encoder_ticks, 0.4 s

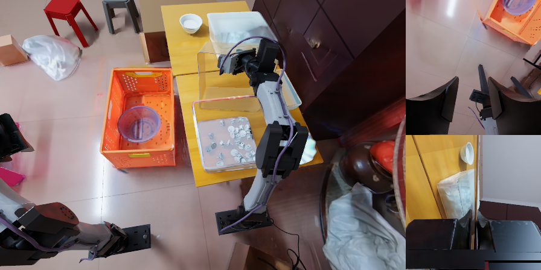R joints -11 115 99 -6 -32 -91, 603 -288 272, 87 36 -32, 37 -6 93, 6. L joints 39 97 112 -82 8 16, 269 431 280, 39 15 -91, 37 -93 1, 54. Camera 2 -6 844, 41 -14 -90, -16 -98 8
1920,3355,3174,1976,1684,1014,6,2494,3146,3327,1113,2135,2228,54

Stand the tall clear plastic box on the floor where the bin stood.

1940,3385,3308,1879,1702,1021,0,2494,3147,3327,1114,2135,2228,54
